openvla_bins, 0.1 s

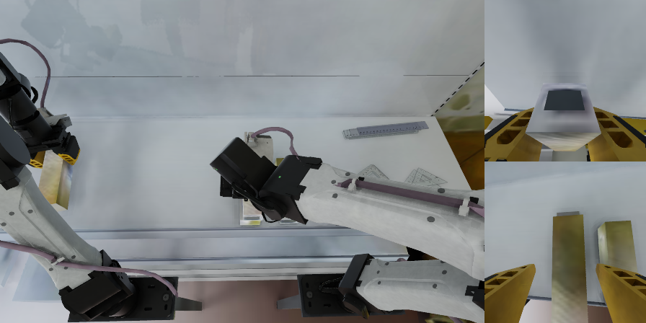R 19 41 590, -11 -6 99, 99 3 11, 83. L -442 1 632, 7 70 71, 98 -19 9, 44. Camera 620, 1 -50 -87

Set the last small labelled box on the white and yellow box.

128 128 128 128 128 128 228 128 128 128 127 127 128 107
